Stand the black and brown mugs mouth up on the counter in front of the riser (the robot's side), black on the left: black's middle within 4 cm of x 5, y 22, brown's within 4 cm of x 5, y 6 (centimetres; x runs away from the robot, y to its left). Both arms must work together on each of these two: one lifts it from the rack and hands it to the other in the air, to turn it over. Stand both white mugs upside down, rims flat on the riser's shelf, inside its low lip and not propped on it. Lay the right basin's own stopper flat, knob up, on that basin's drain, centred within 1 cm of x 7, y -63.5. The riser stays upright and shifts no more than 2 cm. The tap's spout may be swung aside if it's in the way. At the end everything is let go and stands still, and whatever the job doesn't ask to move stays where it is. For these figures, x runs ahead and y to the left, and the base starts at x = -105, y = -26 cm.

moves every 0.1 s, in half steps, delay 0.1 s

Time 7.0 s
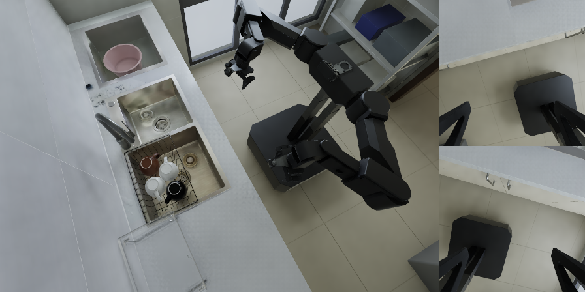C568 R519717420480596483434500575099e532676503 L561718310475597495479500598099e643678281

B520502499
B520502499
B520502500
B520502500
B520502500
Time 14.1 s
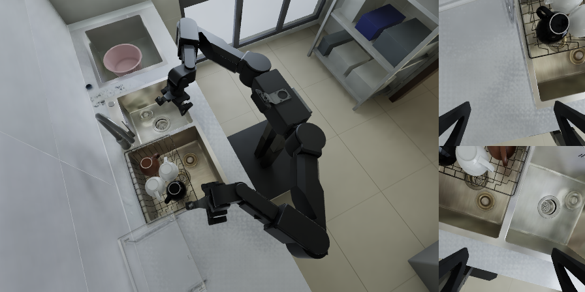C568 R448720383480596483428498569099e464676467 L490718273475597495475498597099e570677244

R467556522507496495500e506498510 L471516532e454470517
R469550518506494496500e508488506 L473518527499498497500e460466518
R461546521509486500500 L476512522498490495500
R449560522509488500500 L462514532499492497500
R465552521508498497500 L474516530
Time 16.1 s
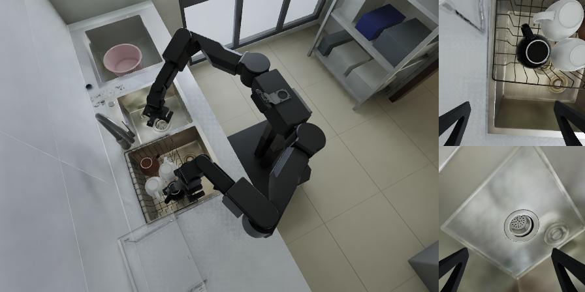C568 R414767395486599498404487524099e457686457 L465731294483598490446499584099e532672261

R474556516511492496500 L476522535
R467552517509494500500 L479520530504494497500
R463558515509484500500 L472520529502490496500
R459576520513484497500 L465526543503492495500
R474556516510492498500 L478522536502496496500
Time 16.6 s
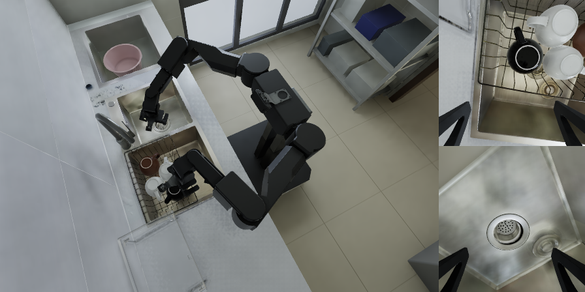C568 R406780397487599502401487509099e453691448 L459735300485598490440499580099e523675267

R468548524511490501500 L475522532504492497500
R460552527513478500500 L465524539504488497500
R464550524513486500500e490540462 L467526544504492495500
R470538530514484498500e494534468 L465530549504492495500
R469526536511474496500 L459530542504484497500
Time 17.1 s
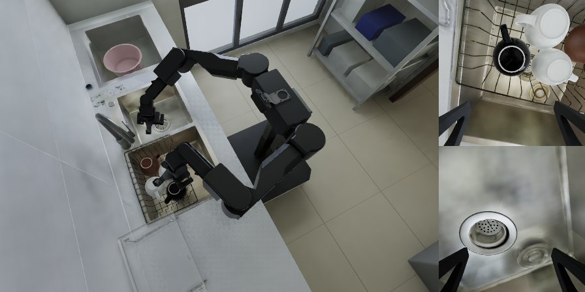C568 R400790402488599509401489490099e450696438 L452739306487599490433499574099e514679276

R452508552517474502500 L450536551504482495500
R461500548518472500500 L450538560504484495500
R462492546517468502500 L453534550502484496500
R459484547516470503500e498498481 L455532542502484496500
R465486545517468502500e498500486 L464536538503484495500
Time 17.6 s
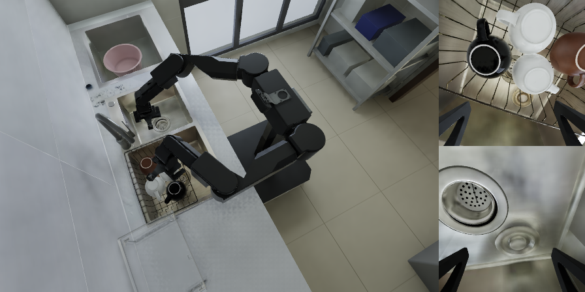C568 R390790416483596520409492459099e449697431 L440745316490599490423499564099e504684289

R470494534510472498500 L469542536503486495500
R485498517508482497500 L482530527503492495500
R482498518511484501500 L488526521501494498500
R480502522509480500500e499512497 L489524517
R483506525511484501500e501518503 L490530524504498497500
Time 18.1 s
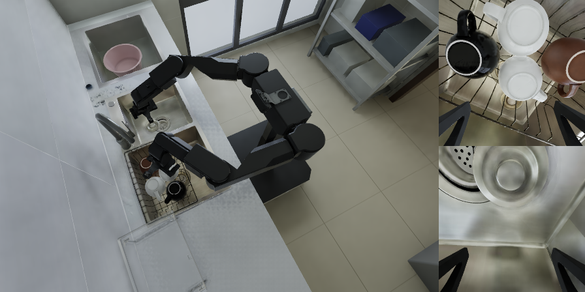C568 R383787424478594526420497440099e449697429 L436751320494599491418500557099e499687298

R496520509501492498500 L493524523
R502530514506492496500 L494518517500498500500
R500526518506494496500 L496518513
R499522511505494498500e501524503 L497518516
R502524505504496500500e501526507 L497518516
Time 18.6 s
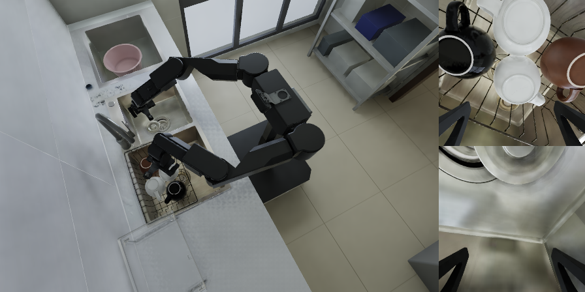C568 R380789427476593528425500434099e449699428 L434754322495599491417500555099e498690301

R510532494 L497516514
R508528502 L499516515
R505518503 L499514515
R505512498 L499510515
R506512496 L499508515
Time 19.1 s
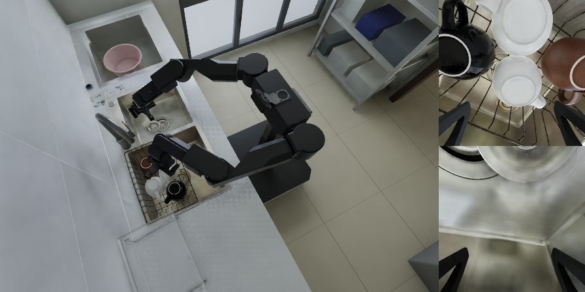C568 R381792427476593527424499435099e449702428 L434755322495599491416501555099e498691301

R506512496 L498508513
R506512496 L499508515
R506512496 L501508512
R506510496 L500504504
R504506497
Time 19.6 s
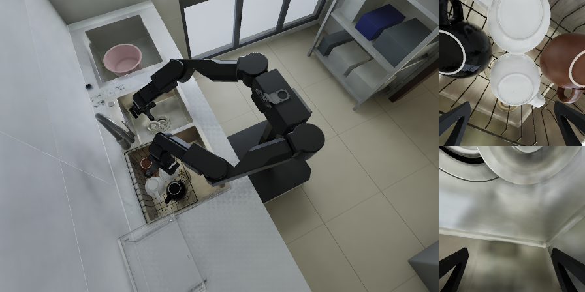C568 R382793427477594527424500435099e449702428 L434756324495599491417501556099e497692302

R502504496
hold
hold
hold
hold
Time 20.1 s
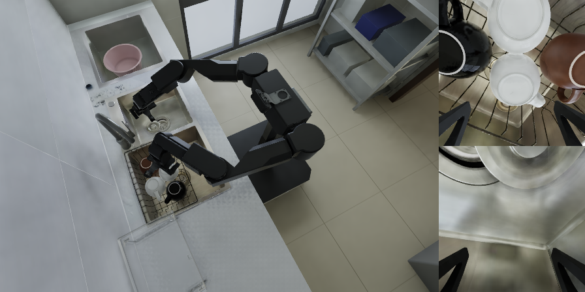C568 R382793426477594527424500435099e449702428 L434756323495599491417501556099e497693303

hold
R515492474495490496500 L496524503500496500500
R531486451493482492500 L496546505500492500500
R533482443491480491500 L499556511502492496500
R526474446490482493500 L502554510502496496500
R527478455493482492500 L497540501
R524484465495486493500 L498532499
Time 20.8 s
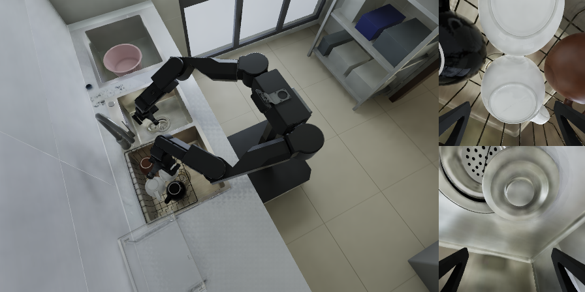C568 R390792412482597516434500424099e449699430 L433767324495599490415501553099e496700305

R519488471495488496500e502494514 L502528501
R514490476497488496500e502498514 L499520502
R515494474495490497500 L499516502
R514502489499494497500 L499512502
R514506494499494497500 L499512502
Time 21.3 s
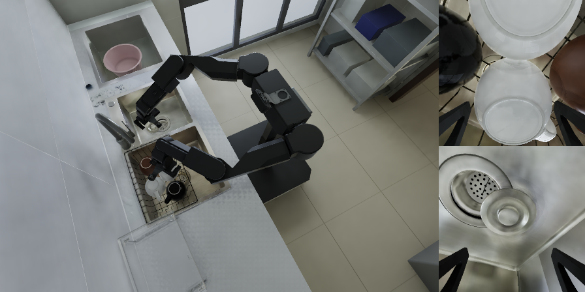C568 R393790405483598512441500419099e449698431 L433772324496599490415501552099e496704305

R511508496 L499512502
R511510496499496497500 L501514503
R509508495499496497500 L502514501
R505510498 L501512503
R504514502 L499512502
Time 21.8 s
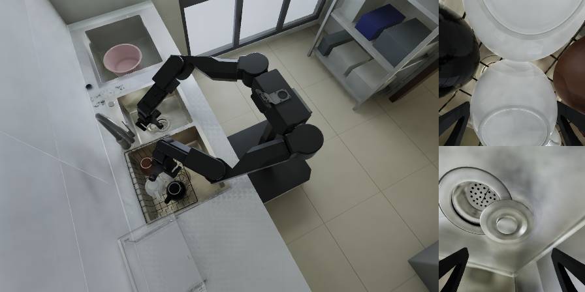C568 R395792403485598510443499418099e449698431 L433775324495599490415501552099e497706305

R504514506 L499508502
R502508505 L499504502
hold
R497498501
R496498503
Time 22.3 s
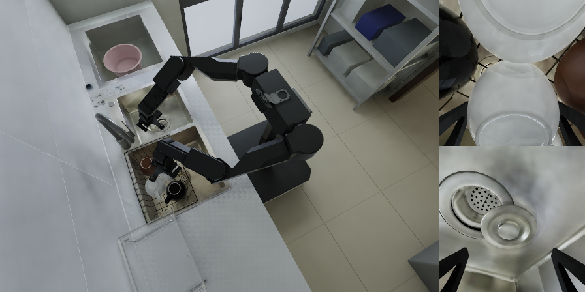C568 R396794404486598510443500418099e449699431 L433775324495599490415501552099e497707306

hold
R496498503
L502502501500498500460
L502502501500498500460
L499502502502500501460
L500502500501500498460
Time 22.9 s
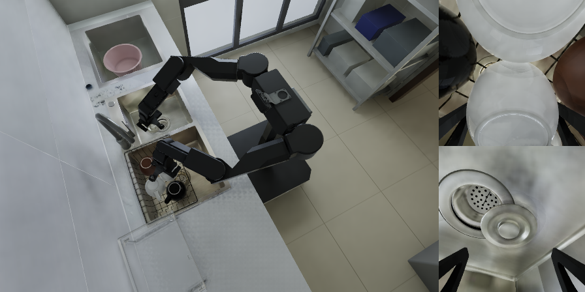C568 R396794404485598510443500418099e449699431 L433775324495599490415501552094e497707306

L503502499501500498460
hold
hold
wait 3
R500506500 L495488496
R502512501 L493474492
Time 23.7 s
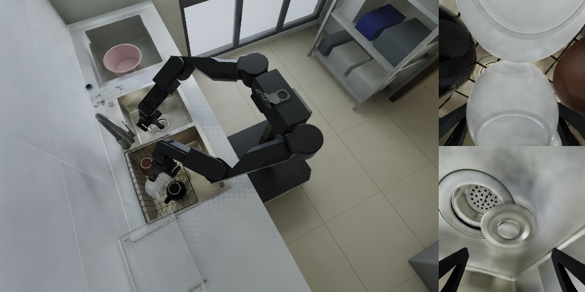C568 R395794404485598510444500417099e449700431 L433775324496599491415501552094e496706306

R502516501 L488454492
R505522504 L485432490
R504526506 L482412491
R504522506 L486406493
R504516506 L487430494
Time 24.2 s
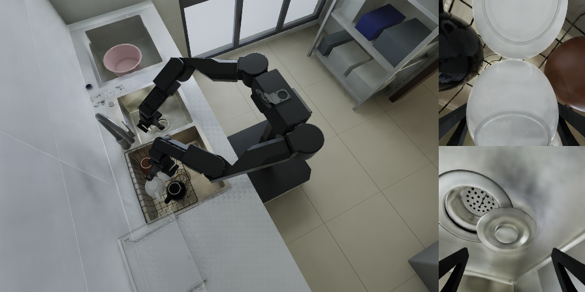C568 R395797403484598510444499417099e449701430 L432763323497600492414502552094e496697307

R505516504 L493432492498504504490
R503518504 L499426493
R505518504 L495418491497506505490
R505514504 L495410478496506507490e513442482
R504512506 L502416474499508502490
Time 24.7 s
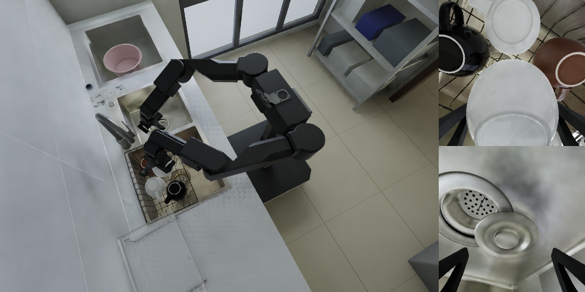C568 R395799403485598510444499417099e449703429 L432749324497600493417501555094e497685307

R503512504 L500414469496510505490
R503510504 L499434479497504505490
R505512504 L501434480500504504490
R503512504 L506432483502508501490
R504512506 L504410473496510505490
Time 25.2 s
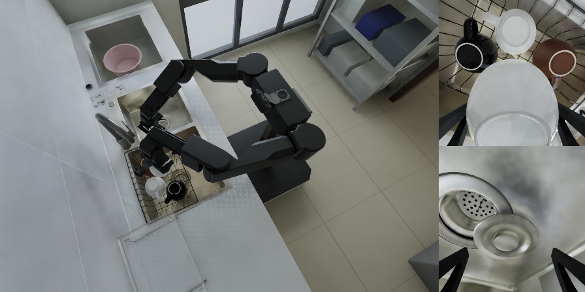C568 R395800403484598510444499417099e449704429 L433736320497600492420502560094e500674305

R505510504 L500422473497506505490
R505510504 L503430477498506504490
R505512504 L509432478502508501490
R505514504 L508412470498508504490
R503510504 L502426472499502506490
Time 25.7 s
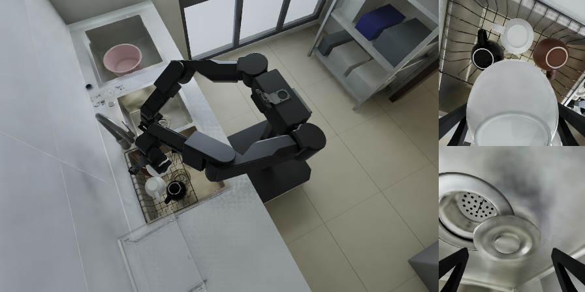C568 R395801404485598510444500417099e449704429 L434720316495600492426502567094e504663304

R501508503 L504438464497504505490
R501508503 L510444456502510501490
R502510505 L510440447499506502490
R503510504 L509442431499504506490
R503508504 L511460427499508506490
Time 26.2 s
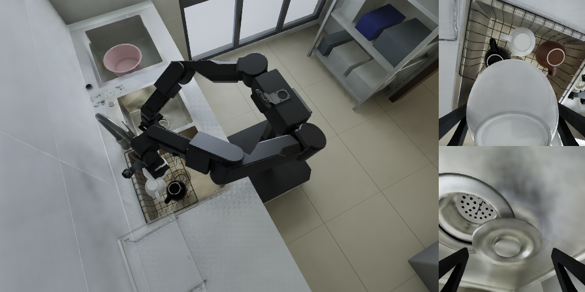C568 R395802404484598510443499418099e449705428 L435709307494600493431501573094e510656299

R503508504 L515472420501506503490
R503510504 L515474418498506504490
R503510504 L512476421497506505490
R503510504 L514478418498508504490
R503508504 L510480438e525484477
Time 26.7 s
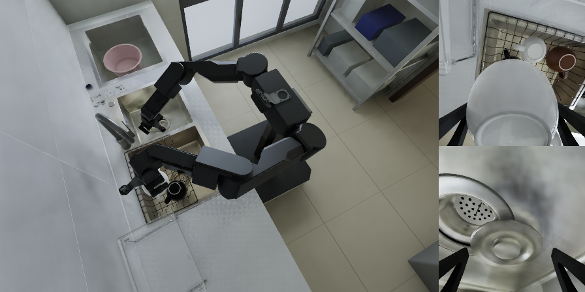C568 R395803403484598510444499417099e449706428 L438708290494600494438501579094e516654289

R502508505 L510482438498502504490e524486478
R503510504 L510478434498506504490
R502510505 L513474410499504506490
R504508506 L511474423499498506490
R504508506 L510478425500498504490
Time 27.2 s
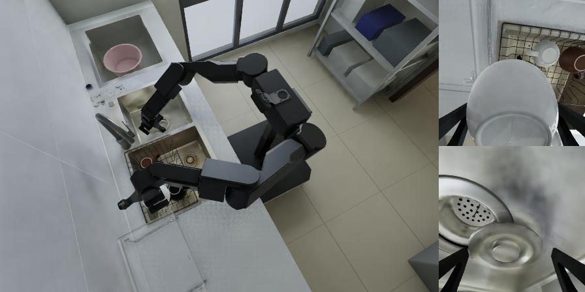C568 R395804403484598510444499417099e449706427 L441708276493600494443501582094e520655283

R503508504 L508482428498506504490
R503510504 L513486410500502504490
R502508505 L513488424
R502506505 L511490423500496504490
R501504503 L510494425498506504490
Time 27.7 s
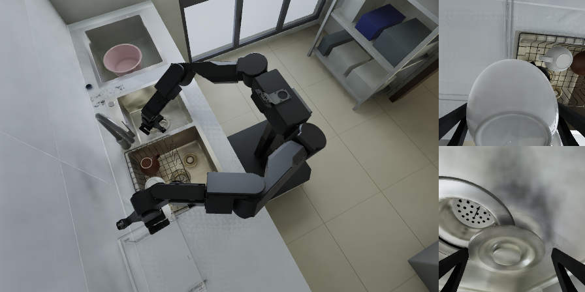C568 R395805403484598510444500417099e449707427 L442708262493600495450501586094e523657277

R503506504 L516494410498504504490
R503504504 L515490425
R503506504 L513494433500496504490
R501506503 L509502442
R501506503 L512506439501498503490
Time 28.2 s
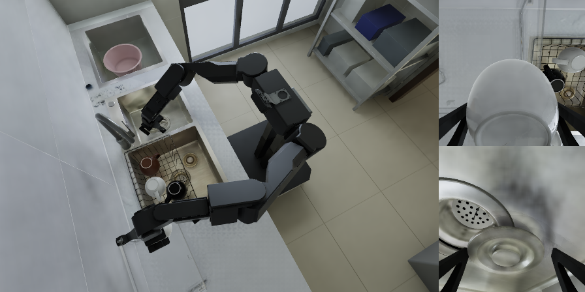C568 R395805403484598510444499417099e449707427 L444710249492600495456501590094e524660274

R501504503 L513504442501498503490
R501504503 L512500453
L508496461
R501504503 L506498470
R502504501 L507500472498498504490
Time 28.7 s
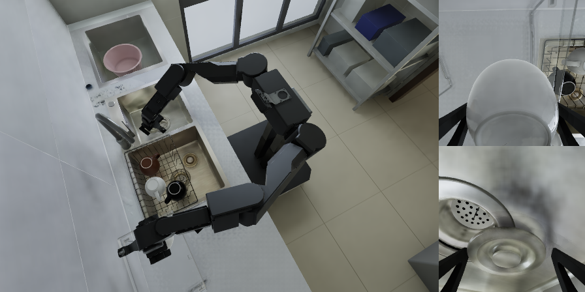C568 R395806404485598510444500417099e449707427 L445714242493600496456501590094e523664272

L508500475
L507496477
L507496481
R500502500 L505498485
L504500487
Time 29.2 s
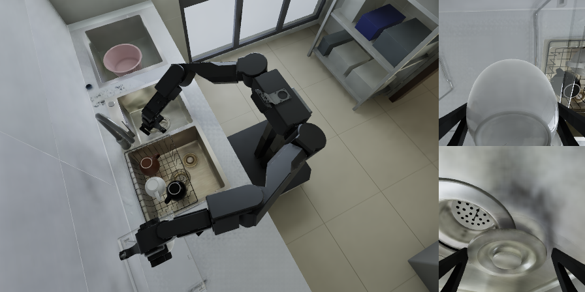C568 R395806404485598510444500417099e449708427 L446716240492600495457501590094e523665271

L506498487
L504494491
L505488489
L504488491
L504488491
L504488491
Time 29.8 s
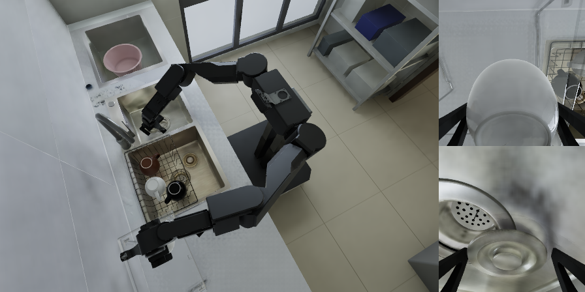C568 R396806404485598510444500417099e449708427 L446718239492600495456501590094e524666271

R500502500498498499460 L501488494
R500502500498498499460 L499488497
R501500503500500500460 L498488499
R501500503500500500460 L498490499
R502502501498500499460
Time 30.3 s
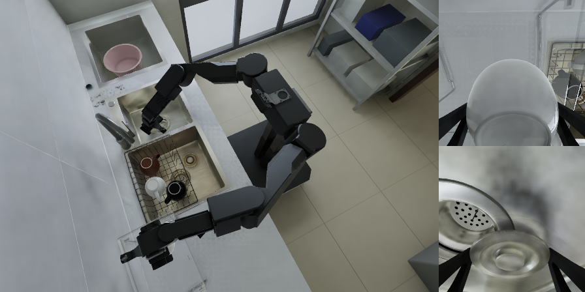C568 R395806403485598510444499417087e449708427 L446716239491599495456501590094e524665271

hold
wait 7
R500482500 L499510502
R502464501 L499518502
R510454507 L502524501
R513444511 L504532502
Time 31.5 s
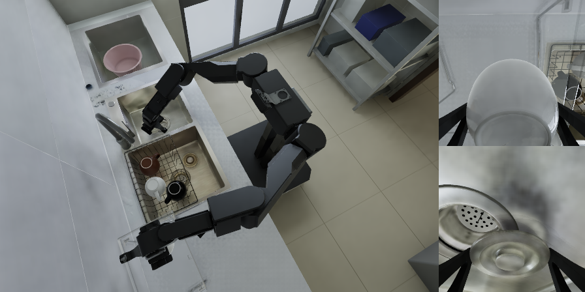C568 R398804404486598511445501416087e449706430 L446716239490599494456501590094e524665270

R527458518 L505530498
R535476515 L507526495
R534486508 L507520495
R525496503 L506516496
R518502500 L506518496
